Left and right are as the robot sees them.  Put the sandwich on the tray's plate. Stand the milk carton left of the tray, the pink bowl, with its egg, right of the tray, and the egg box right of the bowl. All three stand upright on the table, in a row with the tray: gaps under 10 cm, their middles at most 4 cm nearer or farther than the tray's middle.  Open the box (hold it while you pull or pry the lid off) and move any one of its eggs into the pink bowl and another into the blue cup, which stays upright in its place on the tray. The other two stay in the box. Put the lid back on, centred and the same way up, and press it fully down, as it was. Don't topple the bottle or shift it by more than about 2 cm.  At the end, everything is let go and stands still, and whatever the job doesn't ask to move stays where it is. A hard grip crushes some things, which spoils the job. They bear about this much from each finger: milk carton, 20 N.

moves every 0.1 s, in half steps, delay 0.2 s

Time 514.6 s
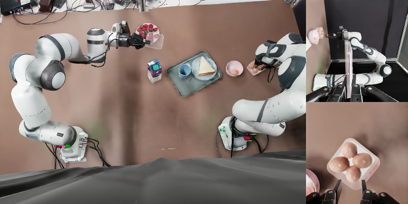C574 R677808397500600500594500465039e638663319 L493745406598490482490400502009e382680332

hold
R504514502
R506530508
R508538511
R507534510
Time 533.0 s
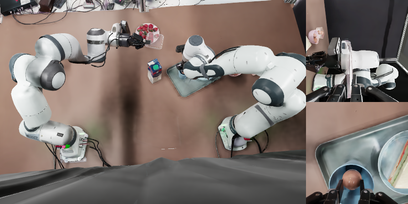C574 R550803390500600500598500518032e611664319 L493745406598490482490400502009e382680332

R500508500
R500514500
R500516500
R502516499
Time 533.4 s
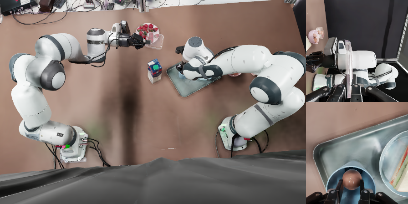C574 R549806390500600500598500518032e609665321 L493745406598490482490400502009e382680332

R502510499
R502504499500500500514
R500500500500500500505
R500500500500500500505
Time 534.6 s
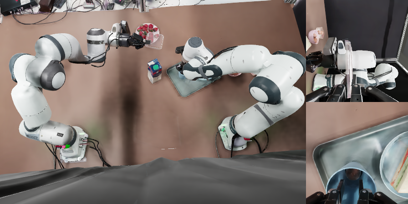C574 R549805390500600500598500518029e610665320 L493745406598490482490400502009e382680332

R500454497
R500480497
R499494498
hold
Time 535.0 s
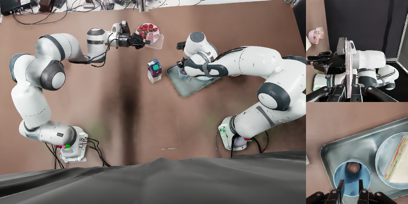C574 R550795390500600500598500518029e614663314 L493745406598490482490400502009e382680332

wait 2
Re500500500
R493496497498500504500e502500499
R488492496496502508500e502498496
R482484495495506513500e505498494
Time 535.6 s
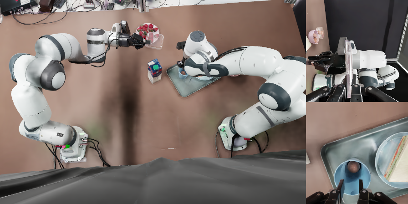C574 R549794390500600500598500518029e614663314 L493745406598490482490400502009e382680332

R478478496493506517500e508496490
R472474495493506522500e509496489
R468472496492508523500e509496489
R464466498492508527500e508496487
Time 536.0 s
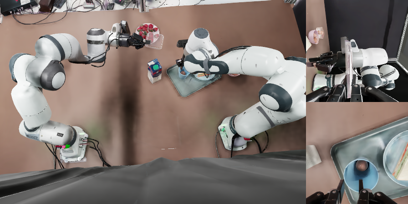C574 R546791390491600496598509515029e615662313 L493745406598490482490400502009e382680332

R461460500492508530500e509496484
R460454506495510531500e507496483
R459452507496510532500e507496483
R458448510497510534500e506496481
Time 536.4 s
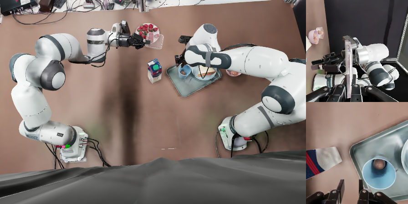C574 R537783390469595492595532506029e617662310 L493745406598490482490400502009e382680332

R463446516500512534500e506496481
R464444518501512533500e505498479
R465442520504512534500e503498481
R469442522505512531500e503498481
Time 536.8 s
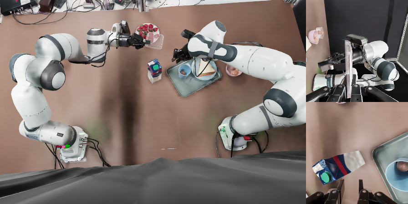C574 R529774393449586494586551499029e618661308 L493745406598490482490400502009e382680332

R474444526506512530500e502498482
R477448523507512527500e501498484
R484452523506512525500e501500484
R488458521505512521500e500500486
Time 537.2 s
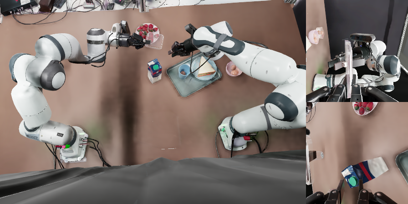C574 R522761398430572502571570493029e619661304 L493745406598490482490400502009e382680332

R491464519505510518500e498500487
R492470513505508514500e499500488
R495478511504506509500e500500493
R497486507503502505500e499500496
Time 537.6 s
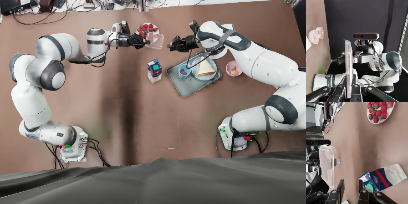C574 R519751403419558511557581490029e619661301 L493745406598490482490400502009e382680332

R498496501e499500498
hold
hold
hold
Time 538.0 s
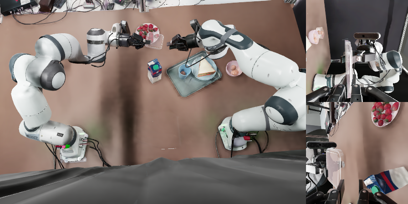C574 R519749404418555514554583491029e619661301 L493745406598490482490400502009e382680332

hold
R485498503501500504500
R473496507500500507500
R470498509499500508500
R477500509499500506500
R482498505
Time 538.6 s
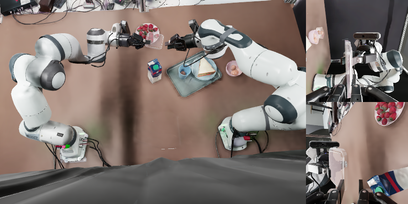C574 R515749404416552513551585491029e618661302 L493745406598490482490400502009e382680332

R482498503
R485498503
R485500503
R483498504
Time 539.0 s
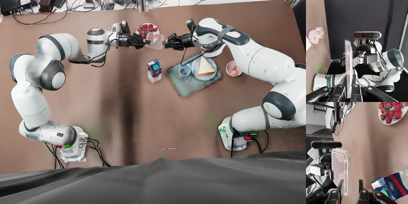C574 R512748405415551513550586491029e617661305 L493745406598490482490400502009e382680332

R488500504
R495500503500500500472
R498500501500500500472
R498500501501500502475
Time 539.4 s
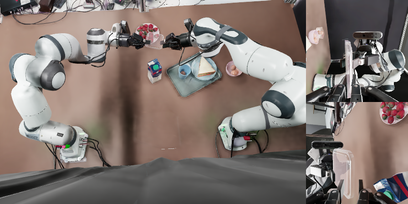C574 R509748406415551513550586491027e617661307 L493745406598490482490400502009e382680332

R500500500500500500485
R499502498500500500490 L503498498
R499502498500500500490 L503498498
R499502498500500500490 L503498498
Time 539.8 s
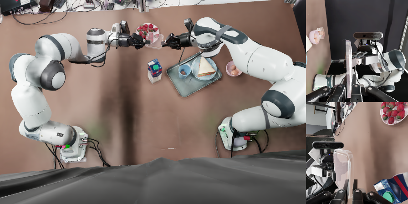C574 R509748406415550514549587491010e617661307 L492745407598490483491400502009e382680332

L503498498
L502498499
L502498499
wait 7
L502498499500500500522
L502496499500500500522
L487498502500500500521
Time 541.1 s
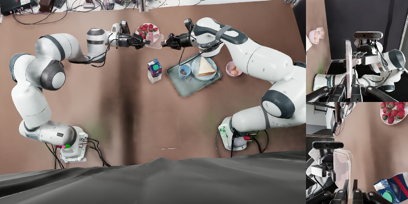C574 R509748406415550513549586491010e617661307 L492745406598490482490400502009e382680332

L464508511501498502511
R502498503 L451508510
R501496502 L458504503
L470502502
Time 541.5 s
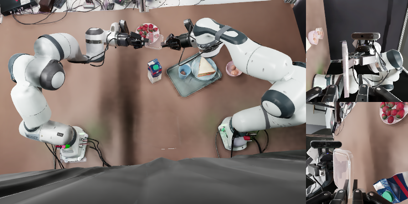C574 R509749405415550513550586491010e616661307 L489744407598489482489401502030e381680332

L474504501
L480506502
L477498502
L472490502
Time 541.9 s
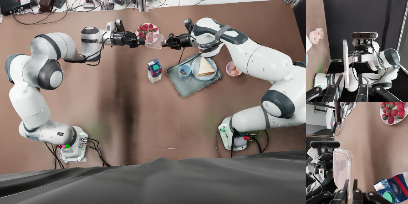C574 R509748406415550514549586491010e616661307 L484744408598489482489401501030e379679332

L475492503
L486504500
L496510498
L496508501
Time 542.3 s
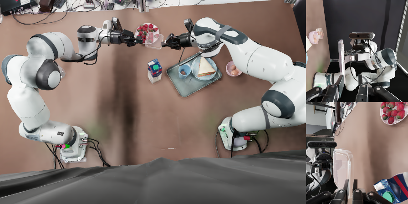C574 R509748406415550514549586491010e617661307 L481741409598489482490401501030e378678331

L494506502
L494506502
L496506501
L497504500
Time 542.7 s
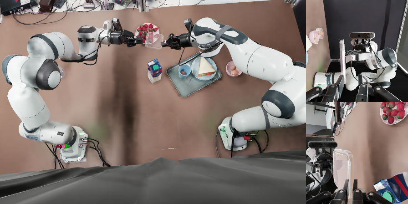C574 R509748406415550514549586491010e617661307 L481742408598490482490401502030e378678331

hold
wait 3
R524510520500504500491e502500506
R594534571500512497491e509502520
R695568630501524494491e520502540
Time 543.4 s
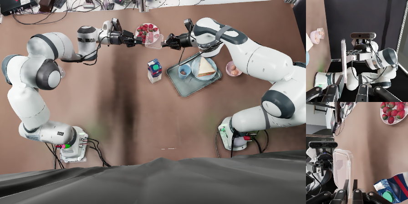C574 R510748406415550514549586491010e617661308 L480742408598490482490400502030e378678331

R789600652500532493491e533506558
R685566583500518497491e521504537
R714570555499522496491e530504533
R810598539498538490491e547506533
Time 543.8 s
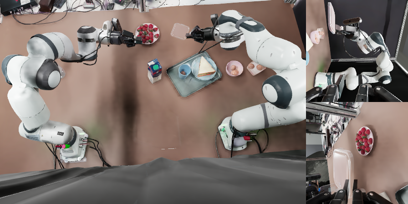C574 R553763430421553530550585481010e622662315 L480742408598490482490400502030e378678331

R772584527499530496491e545506530
R759580473501524504491e553510531
R778594433494538492491e560510519
R733576432497530495491e554508511
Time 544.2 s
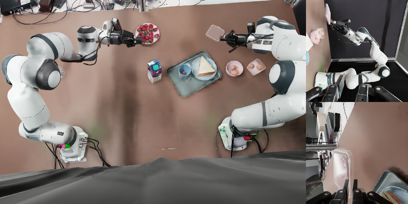C574 R608779436430555546546584470010e631663320 L480742408598490482490400502030e378678331

R713562390505526507491e562510505
R706574369498534497491e557510502
R712578328499538498490e566512493
R640546351504526502491e552510488
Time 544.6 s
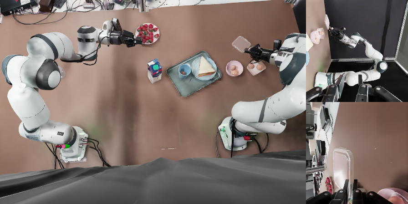C574 R657795418446558560539581457010e642665322 L480742408598490482490400502030e378678331

R561524426500512500491e523504494
R510512483e505502504
R500506500
hold
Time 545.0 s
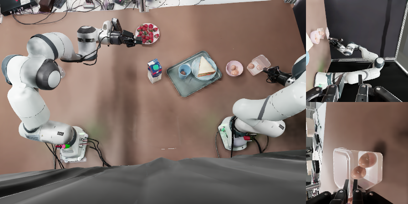C574 R683804393457557570529582452010e651666319 L480742408598490482490400502030e378678331

hold
hold
hold
hold
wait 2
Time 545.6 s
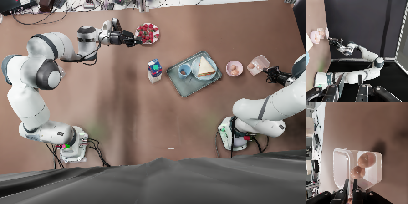C574 R683804393457557570530582451010e651667321 L480742408598490482490400502030e378678331

R500516500501498502491
R500528500
R500532500504498502491
R501520502
R501512502
R501512502
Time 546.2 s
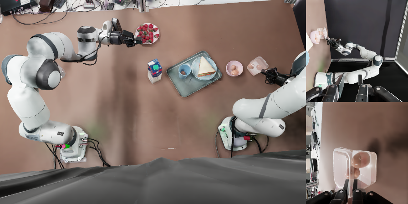C574 R683809393455557569530582452010e654669325 L480742408598490482490400502030e378678331

R500510503
R500510503
R500510503
R501514502
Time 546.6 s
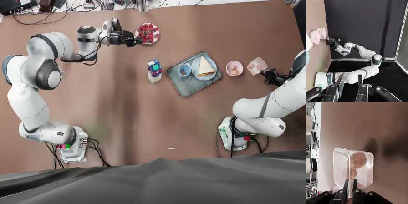C574 R683812393455556569530583453010e656671327 L480742408598490482490400502030e378678331

R501508502
hold
hold
hold
